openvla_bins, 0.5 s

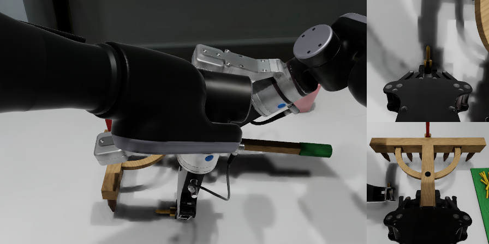R 17 29 684, -73 45 50, 6 -70 71, 24. L -4 145 652, -17 70 69, 0 -71 71, 12. Camera 577, 5 -71 -71

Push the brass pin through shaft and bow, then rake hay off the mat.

128 128 128 128 128 128 0 129 113 114 131 129 125 0
